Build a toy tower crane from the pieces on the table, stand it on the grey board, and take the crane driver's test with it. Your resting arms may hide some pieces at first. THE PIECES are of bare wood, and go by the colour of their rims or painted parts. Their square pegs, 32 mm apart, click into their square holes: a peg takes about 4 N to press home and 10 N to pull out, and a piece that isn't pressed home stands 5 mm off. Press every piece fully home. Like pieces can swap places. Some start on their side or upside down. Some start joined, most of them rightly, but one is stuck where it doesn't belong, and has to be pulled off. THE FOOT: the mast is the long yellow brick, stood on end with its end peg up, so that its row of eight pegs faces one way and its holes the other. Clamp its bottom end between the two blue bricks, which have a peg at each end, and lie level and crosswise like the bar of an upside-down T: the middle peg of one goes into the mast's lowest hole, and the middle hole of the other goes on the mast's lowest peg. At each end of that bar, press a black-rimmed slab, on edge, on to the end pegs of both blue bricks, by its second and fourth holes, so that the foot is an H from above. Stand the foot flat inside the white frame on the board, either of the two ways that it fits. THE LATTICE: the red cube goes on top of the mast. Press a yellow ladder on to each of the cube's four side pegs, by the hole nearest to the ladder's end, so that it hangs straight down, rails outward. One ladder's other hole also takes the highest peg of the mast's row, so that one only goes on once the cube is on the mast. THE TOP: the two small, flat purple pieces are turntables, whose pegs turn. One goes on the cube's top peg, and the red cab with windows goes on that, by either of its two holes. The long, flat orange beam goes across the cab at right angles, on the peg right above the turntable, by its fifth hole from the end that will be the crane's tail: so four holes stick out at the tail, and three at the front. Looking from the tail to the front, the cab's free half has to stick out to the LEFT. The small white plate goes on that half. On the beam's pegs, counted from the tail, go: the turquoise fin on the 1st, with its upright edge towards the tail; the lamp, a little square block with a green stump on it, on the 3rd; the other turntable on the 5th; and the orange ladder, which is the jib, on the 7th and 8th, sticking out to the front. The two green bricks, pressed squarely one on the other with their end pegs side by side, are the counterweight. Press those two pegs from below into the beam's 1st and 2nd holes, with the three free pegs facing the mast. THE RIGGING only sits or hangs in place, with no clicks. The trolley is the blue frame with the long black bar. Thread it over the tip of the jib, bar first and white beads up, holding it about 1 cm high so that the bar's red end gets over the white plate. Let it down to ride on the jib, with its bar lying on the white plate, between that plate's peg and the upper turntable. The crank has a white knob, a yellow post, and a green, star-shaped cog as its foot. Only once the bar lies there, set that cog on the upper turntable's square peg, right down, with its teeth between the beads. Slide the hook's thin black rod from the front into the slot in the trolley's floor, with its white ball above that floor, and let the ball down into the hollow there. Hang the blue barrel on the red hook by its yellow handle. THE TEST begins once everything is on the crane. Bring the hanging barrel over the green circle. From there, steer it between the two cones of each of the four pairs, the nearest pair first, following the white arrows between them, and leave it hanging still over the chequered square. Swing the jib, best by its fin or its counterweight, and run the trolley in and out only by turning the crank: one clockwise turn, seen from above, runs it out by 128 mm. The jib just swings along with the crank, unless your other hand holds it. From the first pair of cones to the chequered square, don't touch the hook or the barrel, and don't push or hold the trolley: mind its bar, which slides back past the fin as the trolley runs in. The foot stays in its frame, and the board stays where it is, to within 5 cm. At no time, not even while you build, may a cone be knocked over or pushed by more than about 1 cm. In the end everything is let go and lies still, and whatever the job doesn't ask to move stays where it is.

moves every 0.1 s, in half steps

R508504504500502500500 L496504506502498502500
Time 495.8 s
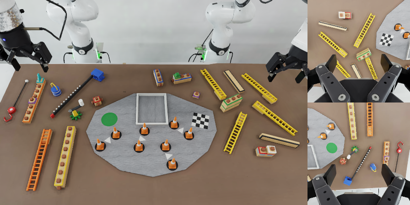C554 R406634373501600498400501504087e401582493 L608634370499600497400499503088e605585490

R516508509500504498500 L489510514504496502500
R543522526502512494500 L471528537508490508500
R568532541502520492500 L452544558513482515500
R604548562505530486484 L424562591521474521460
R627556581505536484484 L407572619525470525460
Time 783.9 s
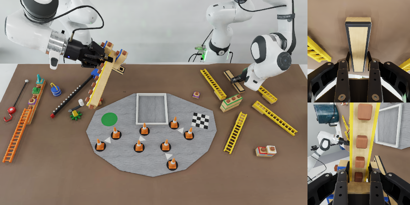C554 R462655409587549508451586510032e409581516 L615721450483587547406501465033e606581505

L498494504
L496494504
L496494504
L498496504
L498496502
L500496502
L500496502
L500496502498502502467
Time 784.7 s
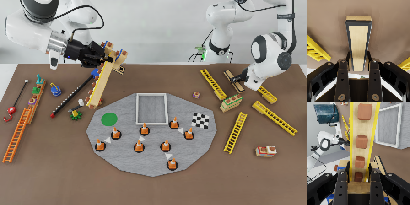C554 R462655409587549508451586510032e409581516 L614721450483587547407501464033e606581505

L500498500498502502467
L500500502500502502468
L500500502500502502469
L500502502500502502469
L500502502500502500470
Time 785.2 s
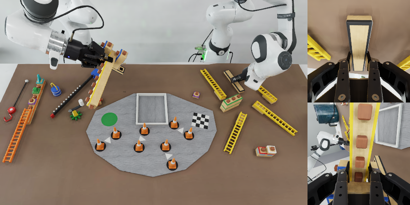C554 R462655409587549508451586510032e409581516 L614720450482587547407500464031e606581506

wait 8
L502496500
R500498500 L502492500
R500498502498498498490 L502474500
L500456498
L488432496498496500490
L474412489498492502490
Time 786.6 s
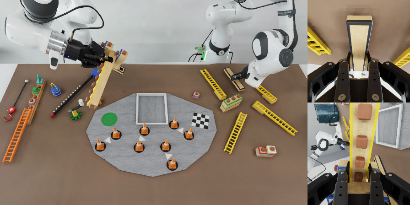C554 R462655409587549508451587509032e409581516 L613715451482586547406500465031e605580510

L439400478498484504490
L407394468498476504490
L373394461500468504490
L350396456504464506490
L338398454506462508490
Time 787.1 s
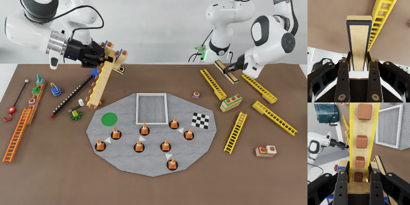C554 R462655409587548508451587509032e409581516 L593696445470585542414494450031e602580521

L336398452508460508490
L336398450510460510490
L338398450510460510490
L338398450512460512490
L336398452514460513490
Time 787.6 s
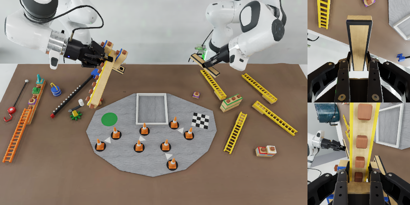C554 R462654409587548508451587509032e409581516 L561678437453581536429490430031e600580525

L336398452518460513490
L336398452518460513490
L336398450519462515490
L334402444521462515490
L332406438521462517490
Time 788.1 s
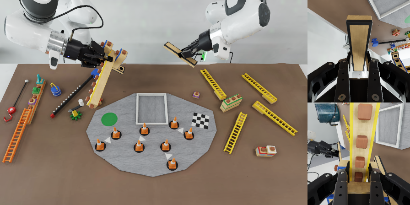C554 R462654409587548508451587509032e409581516 L529657431438572529449491414031e598580524

L331410431523464517490
L327412427525466519490
L325412425527466519490
L325414423529466519490
L325416423531468521490
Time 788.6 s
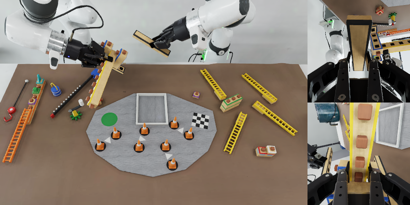C554 R462655409587548508451587509032e409581516 L498638423424562523469497405031e596580517

L339434430529472519490
L350454436527476519490
L380486447521482515490
L404512458518486511490
L433526465514490507490
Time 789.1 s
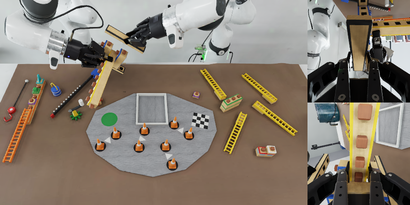C554 R462655409587548508451587509032e409581516 L476632418418553520479504402031e593581507

L453530472512492504490
L467522473510494504490
L475514473508494504490
L479508473506494504490
L481506473506494504490
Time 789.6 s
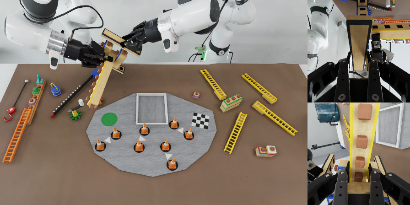C554 R462655409587548508451587509032e409581516 L473635418417552521480506402031e592582504

L481504475506494504490
L481504475506494504490
L481506475506494504490
L485506477506496504490
L489504484
L494502490
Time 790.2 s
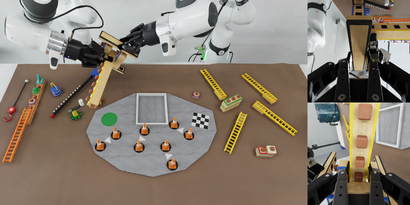C554 R462655409587548508451587509032e409581516 L471636415416550520482508402031e592583501

L498498494
L502496500
L504496502
L504496504
L506498504
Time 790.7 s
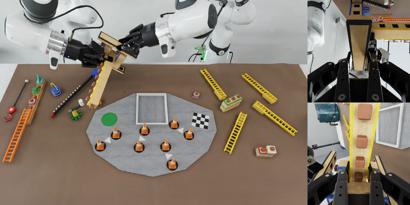C554 R462655409587548508451587509032e409581516 L470636414416550520482509402031e591583500

L506500504
L506500504
L506500506
L504500506
L504500506
L504500506
L506500506
L506502504
L504502504
L504502502
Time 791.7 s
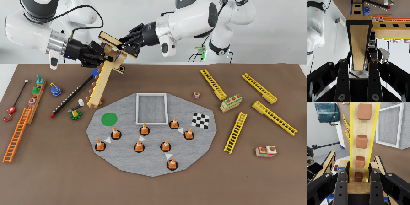C554 R462655409587548508451587509032e409581516 L471636415416550520482508402031e591583501

hold
hold
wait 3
L498500504494496504490
L496500508488490508490
L496504512478484509490
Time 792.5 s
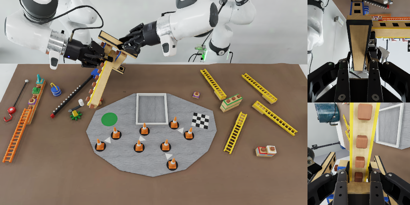C554 R462655409587548508451587509032e409581516 L470635415414548517484506401031e592582503

L493508518470482507490
L495512520468482503490
L497512516470484501490
L500512510476490499490
L500510504484494499490
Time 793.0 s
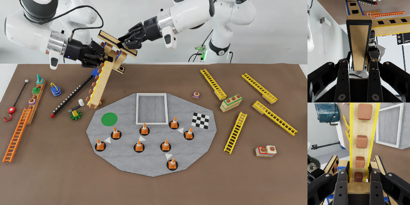C554 R462655409587548508451587509032e409581516 L470637418412547501495492400031e593581512

L496510500488498500490
L494510498492500500490
L492510500492500500490
L492510500494500502490
L494510498494500502490
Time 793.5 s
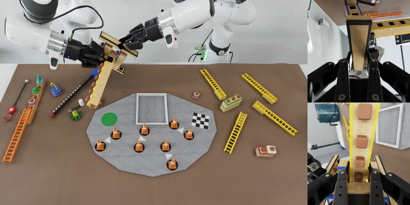C554 R462655409587548508451587509032e409581516 L470638417412547499496490401031e593581513

L496512498494502500490
L498512498494502500490
L502512496494502500490
L502514494
R502496502 L504516494
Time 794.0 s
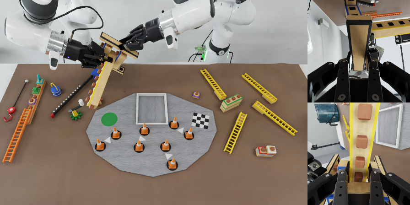C554 R461655409587548508451587509032e408581516 L471638417412547499496490401031e593581513

R502496502 L502514496
R502496502 L502514496
R502496502 L500512498
R502496502 L498512498
R502496502 L498512500
R502496502 L498512500
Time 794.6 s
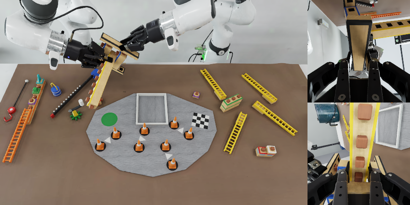C554 R461655409587548508451587509032e408581516 L472639417412547499496489401031e593581513

R502496502 L498512500
R502496502 L498512500
R502496502 L498512500
R502496502 L498512500
R502496502 L494508500
R502496502 L488504500
R502496502 L486504501
R502496502 L484502501
R502496502 L482500501
R502496502 L480500501
L478500501
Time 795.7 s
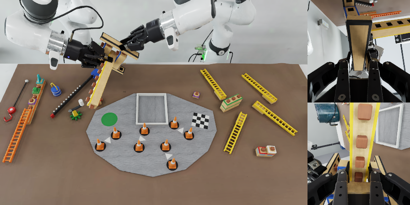C554 R462655409587548508451587509032e408581516 L471638417411546498495488401031e593581513

L478500501
L478502501
L478502501
L478502501
L476502501
L476502499
L480504499
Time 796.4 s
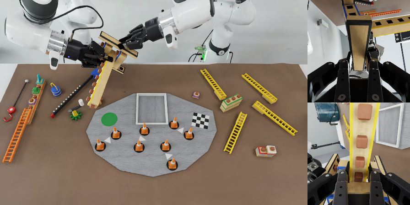C554 R462655409587548509451587509032e408581516 L470637417411546498495487401031e593581514

L482506497
R498502498 L486506495
R496504498 L486506495
R496504498 L486506495
R496504498 L486506495
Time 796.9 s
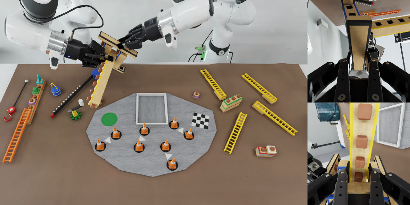C554 R462654409587548509452587509032e408581516 L470638417411546498496487401031e593581513

R498504498 L488506498
R498504498 L488506498
R498504498 L488506498
R498504500 L488504500
L490504500
L490502500
L490502500
L490500500
L494502496500502496490
L496504494500500494490
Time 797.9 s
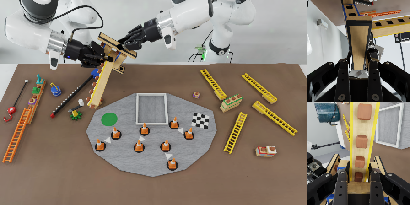C554 R462655409587548508451587509032e408581516 L469638417412547498496487401031e593581513

L496504492502498494490
L496504488502496494490
L496504488502504494490
L497506486502512494490
L497506486506516494490
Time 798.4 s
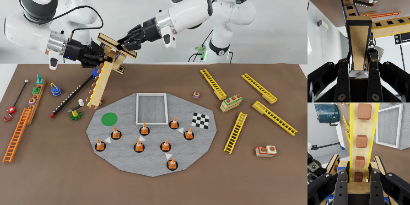C554 R461655409587548508451587509032e408581516 L469638416412548499495488401031e592581512

R504498502 L496506488512518496490
R506498504 L498508490518512495490
R506498506 L500506490524504495490
R506498506 L500506494524504495490
R506498506 L502506494522506495490
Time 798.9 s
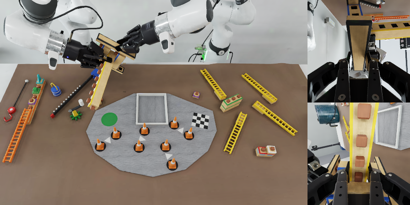C554 R461655409587548507451587510032e408581516 L468639416413549508491500400031e592582506

R506498506 L502506494516516495490
R506498506 L504506496510524496490
R504498504 L502506496510522496490
R502500504 L502506498512518496490
R502500504 L502506500510510496490
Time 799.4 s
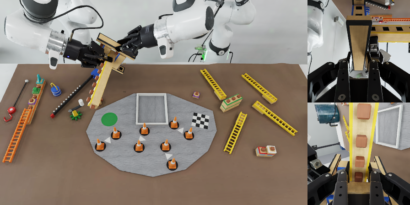C554 R461655409587548507451587509032e409581517 L468639416414548519483509402031e591583501

L502506502510504496490
L502506502504504496490
L502506504502504496490
L502506504500506496490
L502506504500506496490
L502506504500506496490
L502506504500504496490
L502506504
L502506504500504496490
L502506504
L502506504
R506492500 L498512506500504498490
R508484500 L494520506500504500490
R512478498 L492528510502506500490
R514470499 L489536514504508500490
R516466497 L489540516502506502490
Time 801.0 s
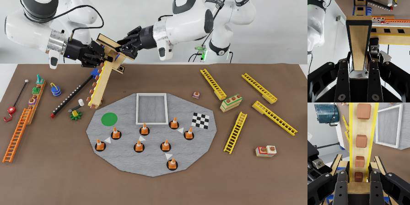C554 R461655409587549507451587509032e409581517 L468640416415548521483511402031e591583499

R518460495 L487544518500506502490
R520456495 L487548520498506500490
R520454495 L487550520498504498490
R520454495 L487550520500506494490
R520454495 L487550520502506492490
R522454495 L487550520504508492490
R522456495 L487550518508510490490
R522456493 L487550518510510492490
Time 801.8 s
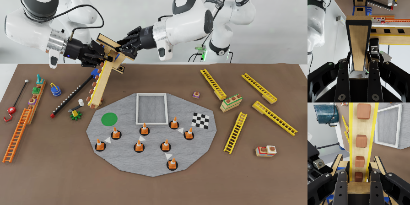C554 R461655409587549507450586510032e409581517 L468640417415548521482511402031e591583499

R522456493 L487550518510512494490
R522454493 L487550518508510498490
R522454493 L487548518506508500490
R524454493 L489548520504506498490
R524454493 L489548520500506498490
R524454493 L489548520502506496490
R524454493 L489548520502506496490
R524454493 L489548520502506496490
R524454493 L489548520502506496490
R524454493 L489548520502506496490
R524454493 L489548520502506496490
R524454493 L489548520502506496490
R524454493 L489548520502506496490
R524454493 L489548520502506496490
R524454493 L489548520502506496490
R520462495 L491536516500506496490
R516472497 L496524512498504496490
R512482496 L500512508496502496490
R508492498 L502500504494502496490
R504498500 L508492502494502496490
R500506500 L514482501492500496490
R500506500 L514482501492500498490
R500506500 L514482501492500498490
R500508500 L512484500492500498490
R500508500 L512484500492500498490
R500508502 L512484500492500498490
R500508502 L512484500492500498490
R500508502 L512484500492500498490
R500508502 L512484500492500498490
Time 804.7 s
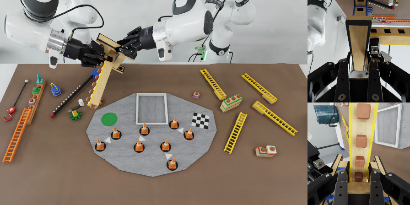C554 R461654409587549507450586511032e409581517 L468640417415548522481512402031e591583499

R500508502 L512484500492500498490
R500508502 L512484500494500498490
R500506500 L512486502494500498490
R502504500 L510490502494500498490
R502504500 L510490502494500498490
R502502500 L508492502494500498490
R508508506498494496490 L508492502494500498514
R512514512498490494490 L508492502494500498513
R531532535498480488490 L508492502494500498513
R546554554499470482490 L510492502494500498509
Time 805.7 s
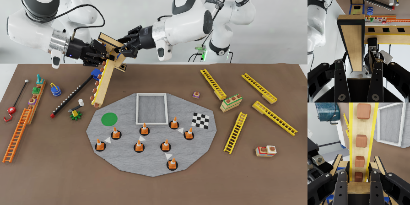C554 R464654411588547509453588509032e409581517 L468640418415548523481511403044e591583499

R571576567497460474490 L510492498494498498500
R603592584499448468490 L510488490494498500500
R641592587499442464490 L511480478494496502500
R667584586499440462490 L511474466494494502500
R500500500500500500490 L500500500500500500500
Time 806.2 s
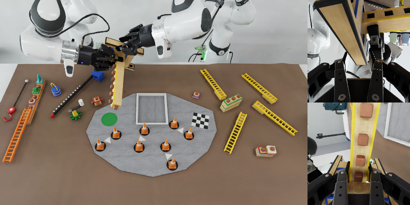C554 R472660416591537518462592503033e408580510 L468641422417550525478512403044e591583501

R500500500500500500490 L500500500
R484496495 L500504496
R484498495 L502504496
R484502495 L502504494
R484504497 L504504492
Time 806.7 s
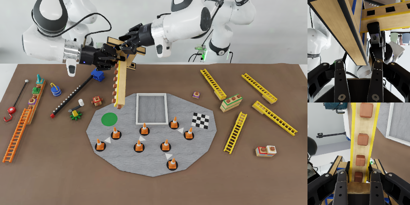C554 R473660416591537518462592503033e408580511 L468641422417550525477511403044e591583501

R484504497 L504504492
R484504497 L504504494
R488506500 L504502494
R492506502 L502502496
R496508504
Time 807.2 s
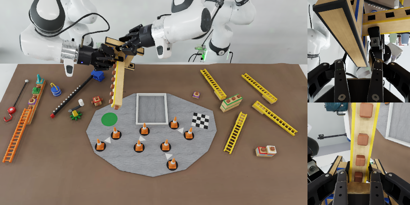C554 R472659415591537517462592504033e408580511 L468642422417550525478512403044e591583501

R498508506
R498508506
R498508506 L504494498500500500506
R498506504 L508488496500500500506
R500506504 L516480495500500500506
L522470495
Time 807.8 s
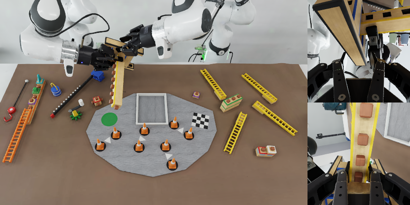C554 R471660416591538518461592504033e408580511 L469642421417550525478512403050e591583501

L534456491
L544444490
L556430492
R500498496 L562424498
R500498494 L550440508
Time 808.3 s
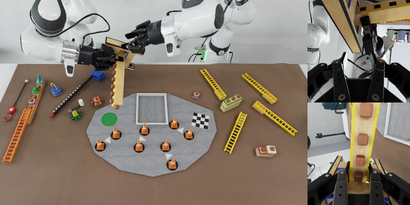C554 R471660416591538518461592504033e408580511 L476633416416548524479512403050e593582502

R500498494 L538458513
R502500492496502502490 L535468515498504494500
R506502490492504506490 L539468516496506494500
R519510485479510517490 L572468513490508492500
R529518479469516529490 L600468514482512487500
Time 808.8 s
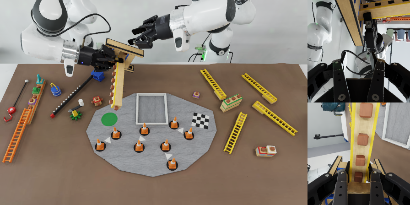C554 R472662414590542515458591500033e409581513 L483627415417550524478511403050e594582506

R545524476454526544490 L637482521471518483500
R555528476444532552490 L661496528461522478500
R559528476434538557490 L679512537455528474500
R555530478432540559490 L688524545453530472500
R547530476430542559490 L692530549453534472500
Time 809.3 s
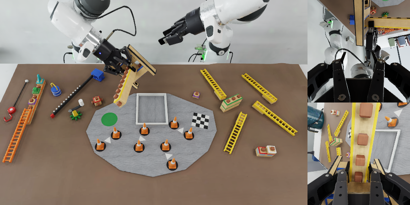C554 R484668407570568479428567479033e416584530 L513628415428566522464492407050e598580515

R541530472430544557490 L694532549453536472500
R539532465428544553490 L692532549455540470500
R536530461430540549490e582526495 L690532549457540470500
R521522465451530534490e571518479 L630522543471530479500
R522516457455528528490 L628522543473532479500
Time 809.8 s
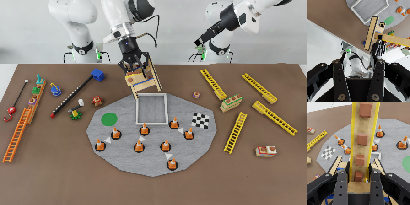C554 R492675405536568436407527476033e429592540 L547633419445582516444477421050e601581526

R518506453467522517490 L585518537481524483500
R528502445459524522490 L611522538477530479500
R526502453465522519490 L583516535483522485500
R528504457455524524490 L615518538479530481500
R513506464457522524490e642700604 L587512537485524485500
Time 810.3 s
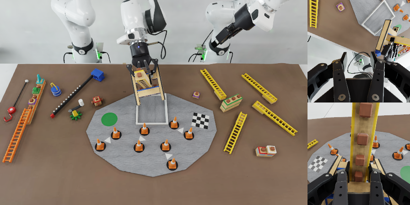C554 R498678400522558422402513482033e446604543 L565637420455589513431475433050e602581531

R515512467451524528490 L615516540481530479500
R507514464453522528490 L583512537487524483500
R508526460451522526490 L613516540483530479500
R506540456451522526490 L641522541479538473500
R500556458461518521490 L670526545477546469500
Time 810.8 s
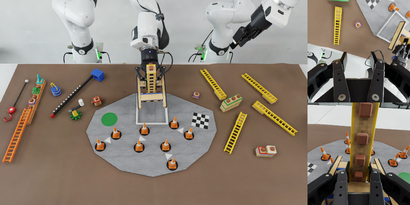C554 R503685399507543410401496491033e462640559 L587640422470595510417479449050e602582535

R494566460469514515490 L682526545475548467500
R489564464478510509490 L680528543477550467500
R489562468486508503490e525568475 L677528541477550465500
R491552472490506500490e523530471 L653526536481546469500
R493544476494504498490 L631522533483540471500
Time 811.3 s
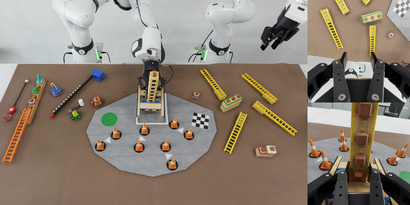C554 R502697397500534406401489496033e465662560 L621646427491599504403492477050e604583541

R495534478 L591516528489532478500
R495528480 L559510522491524484500
R497522480 L531504519492516488500
R497516482 L515502517494510492500
R495510482 L509500516496508494500
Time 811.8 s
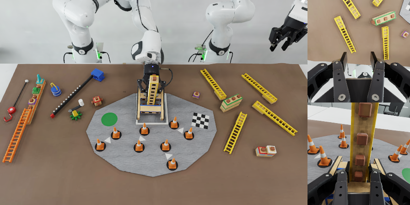C554 R502701396500535406401489496033e466663559 L630648428497600502401498486050e604584544

R495508482494500498490e515494479 L507498516496506494500
R493506480494502498490e515494479 L507498516496506494500
R491506482 L507498516496506494500
R489506482 L503498514496506496500
R489506486 L502498512
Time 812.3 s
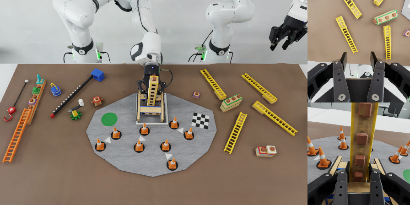C554 R502702395500532405401489497033e467663558 L631647429499600501401499489050e604585545

R494504492 L500498506
R500504498
R504502504
R506502506 L500502496
R504502504 L500502496
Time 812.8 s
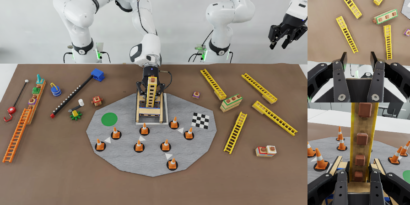C554 R501702394499532405401490497033e468662556 L631647431500600499401500490050e603586547

R502500504 L502500496
L502500496
L502500496
L502500496
L502500496
L502500496
L500500496
L500500496
L500500496
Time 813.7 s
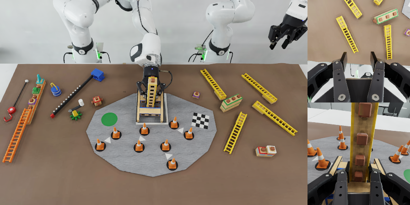C554 R502702394500533405400491497033e468661556 L631648431500600500401500489050e603586547

L500498496
L500496496
L500496498
hold
hold
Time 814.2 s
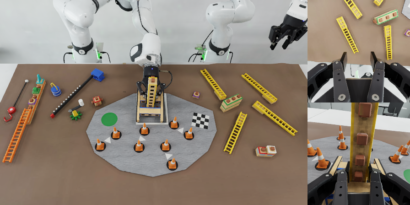C554 R502702394500533405401490497033e467661556 L631647430500600500401500489050e603585547

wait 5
R502498502
R504496504498498498490
R508494508
R510494510496498496490
R512498510496498494490
R512500510496498494490e496500506
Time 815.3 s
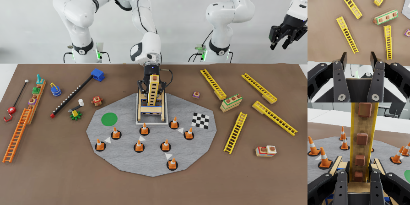C554 R503701396501532405401490495033e467661557 L631647430500600500401500489050e603585547

R508502506496498494490e498500502
R502508504498500494490
R498512502
R498514502
R500516500
